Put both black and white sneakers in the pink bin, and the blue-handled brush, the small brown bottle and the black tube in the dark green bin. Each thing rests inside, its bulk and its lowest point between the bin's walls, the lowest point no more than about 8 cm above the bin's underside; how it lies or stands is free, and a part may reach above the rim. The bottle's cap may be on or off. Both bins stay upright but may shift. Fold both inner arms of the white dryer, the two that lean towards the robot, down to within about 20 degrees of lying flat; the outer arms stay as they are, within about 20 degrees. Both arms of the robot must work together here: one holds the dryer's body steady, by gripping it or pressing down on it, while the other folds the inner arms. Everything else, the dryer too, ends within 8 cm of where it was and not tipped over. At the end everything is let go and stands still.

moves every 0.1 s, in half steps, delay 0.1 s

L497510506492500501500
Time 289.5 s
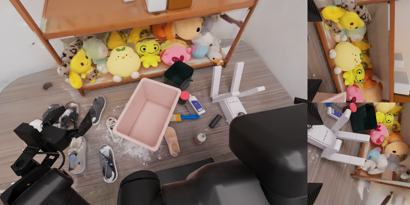C562 R649628331453559566583503556108e653640233 L426631316520530593598500480108e467649208

L494520509486498502500
L493540519469498503495
L491558527455498504495
L490566533450498508491
L488572532450496508493
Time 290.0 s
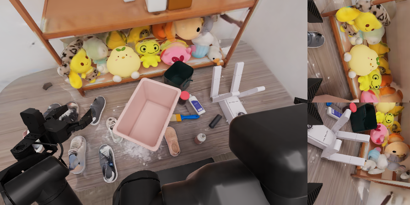C562 R649628331453559566583503556108e653640233 L424640321516553583598497483104e455642210

L488576532448494505492
L488576534448494505494
L488574534450496508493
L488570532450496508495
L489558527459494505494
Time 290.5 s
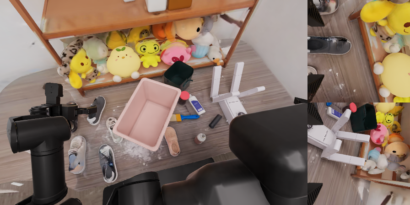C562 R649628331453559566583503556108e653640233 L421659329509584553599497489094e434625225

L476550520460492507500e446384576
L476538512470492507500e467416563
L477522504481494507500e485450542
L491510503491498503500
L498504502
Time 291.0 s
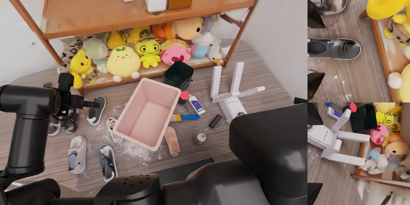C562 R649628331453559566583503556108e653640233 L418668333503595532600499493089e425607239

hold
hold
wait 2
L497512504494500501500
L496524510489502502500
L501552520485504504500
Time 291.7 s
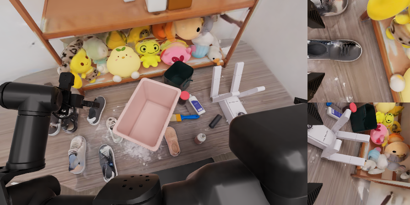C562 R649628331453559566583503556108e653640233 L417670334503596529600499493089e425606242

L500572526483504503500
L506572521490504500500
L502560514
L499542506
L502532502e499496504
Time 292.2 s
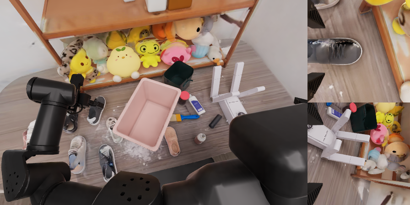C562 R649628331453559566583503556108e653640233 L417684339502598522600500491089e428609251

L502514502500500502460e498490502
L496502499500500502460
L500500500500500500460
L500500500500500500460
L500500500500500500460
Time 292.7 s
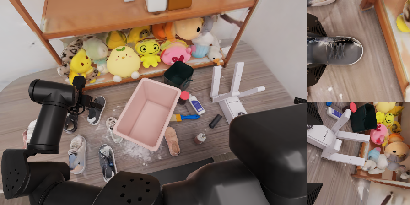C562 R649628331453559566583503556108e653640233 L417687339501598521600501491052e428608251

L500500500500500500460
L500500500500500500460
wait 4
L502480500
L502462500
L510420504
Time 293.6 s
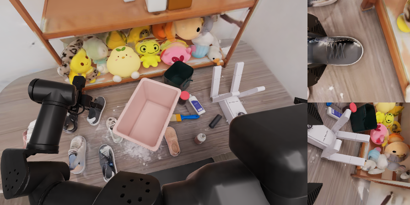C562 R649628331453559566583503556108e653640233 L417685338501598520600501491052e427607251

L518392501
L540386503
L548400492
L566406485500498502490
L569400486
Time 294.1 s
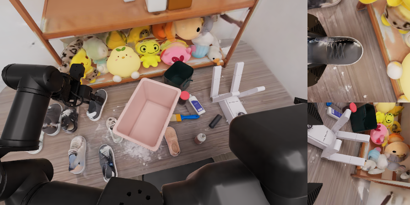C562 R649628331453559566583503556108e653640233 L428663337502598521600500491052e424593251

L578394483e496446499
L584388482502496502490
L595394478503504509490
L607398470502514514490
L617424459503536529490
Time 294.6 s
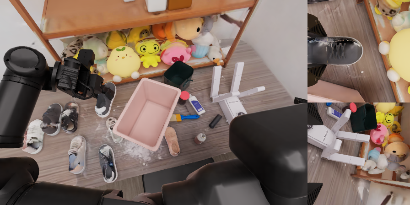C562 R649628331453559566583503556108e653640233 L448641333499598521599503490052e424582251

L615454457508552538490
L620480452504540525490
L618488451502522513490e511458518
L597498456501512506490e510460514
L579498463501510504490
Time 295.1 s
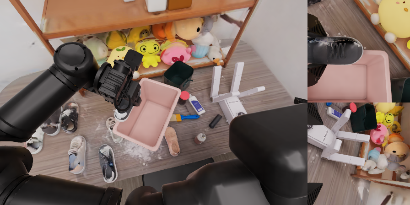C562 R649628331453559566583503556108e653640233 L477632322486595526591523464052e426573256

L553500475500506502490
L535500484
L515500495e504478501
L507500497e503480496
L498496502
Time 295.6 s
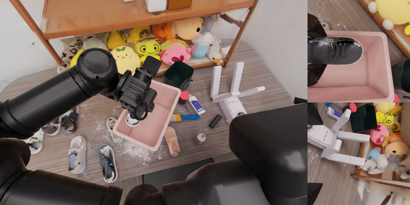C562 R649628331453559566583503556108e653640233 L487632317486595527589524461052e427569258

hold
hold
hold
L500520500
L500540500
L500582498
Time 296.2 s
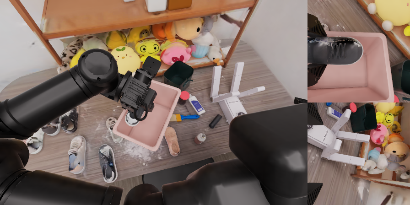C562 R649628331453559566583503556108e653640233 L487634318486595528589525461052e427569258

L500612498e495536505
L499632492e497544508
L499632494
L500626490
L502618490
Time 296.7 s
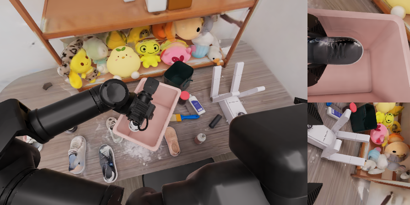C562 R649628331453559566583503556108e653640233 L486662319486595529589525461052e427579260

L501596492
L499578492
L499554496e504532503
L499538496e502528500
L500516500500500500514
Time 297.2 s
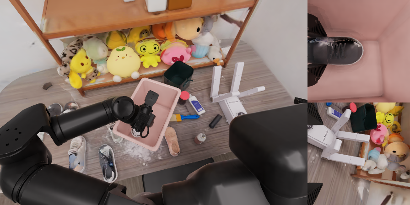C562 R649628331453559566583503556108e653640233 L486682318486595527589524461052e427587262

L500504500500500500511
L500500502502500500510
hold
hold
hold
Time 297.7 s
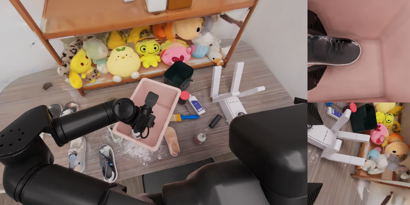C562 R649628331453559566583503556108e653640233 L486683318486595528589525461062e427588262

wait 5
L500482500
L500464500
L502422502
L502394500
L503374507
L501372506
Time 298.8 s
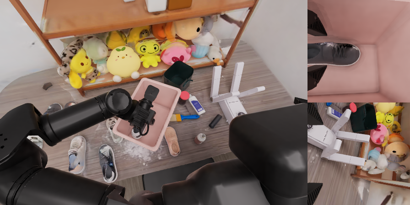C562 R649628331453559566583503556108e653640233 L486667317486595526589524461062e426583259

L493376503506504499500
L488384500511506498500
L473412489524516488500
L465436480536526480500
L446462450528512480507
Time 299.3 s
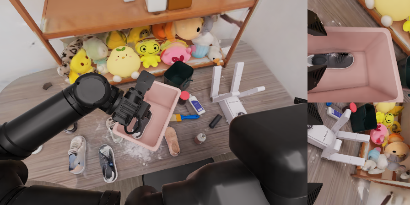C562 R649628331453559566583503556108e653640233 L483641315495592538587523456062e424578245

L437476432517496483507
L431496417505482483509
L427506408499472484506
L431526407493464483508e559538356
L434540410491460484506e572518366
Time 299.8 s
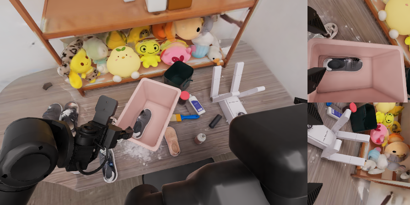C562 R649628331453559566583503556108e653640233 L466639296505589546594512468072e428593204

L439562408481452491508
L450578412477446492506
L460586414475446490508
L466588417476448488505e551448442
L473576430479456490506e535450461
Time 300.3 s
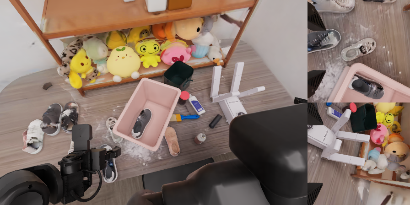C562 R649628331453559566583503556108e653640233 L451656275494594532599502512082e443591179

L478564437481466493500
L487542459487478494500
L490528474492484497500
L498514487496492497500
L503506494
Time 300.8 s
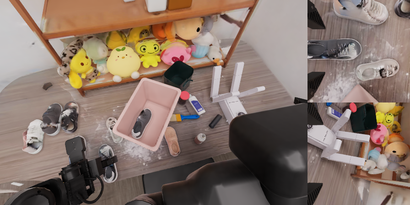C562 R649628331453559566583503556108e653640233 L446667264492598520594501535087e448585174

hold
hold
L500514502
L495528503
L495554507500496498500
L494576511
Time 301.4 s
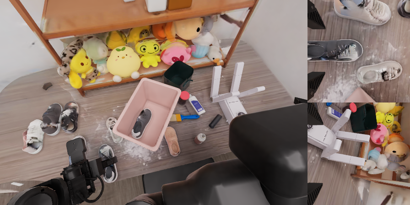C562 R649628331453559566583503556108e653640233 L445672264491598519593501536087e447586174

L500574510
L502562511e478506521
L503542509e483496515
L504530499
L502514498500500500460
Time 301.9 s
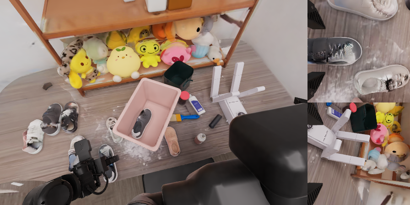C562 R649628331453559566583503556108e653640233 L443686267492598520593500537087e444590178

L504506501500500500460
L504500501500500498460
L504500501500500498460
L500500500500500500460
L500500500500500500460
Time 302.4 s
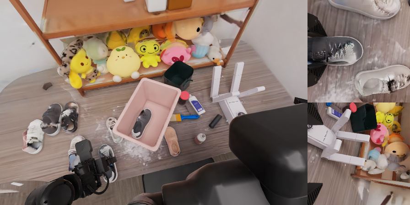C562 R649628331453559566583503556108e653640233 L444687267492598520593500537053e443590178

L500500500500500500460
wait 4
L500482500
L500464500
L496426511502502500490
L495396517504504499490
